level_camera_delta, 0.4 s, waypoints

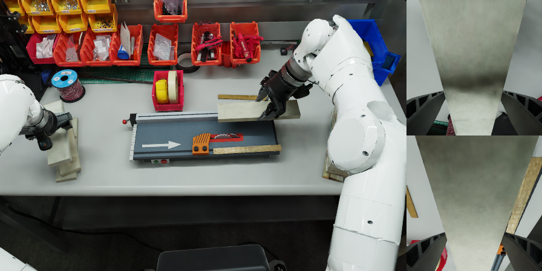R 134 734 605, -45 89 3, 2 5 -100, 61. L -484 765 565, -15 91 38, -94 -1 -35, 60. Camera 874, -3 82 57, 100 4 0

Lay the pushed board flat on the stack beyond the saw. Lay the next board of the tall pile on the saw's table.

R563496489500552502460 L606499498500445500459
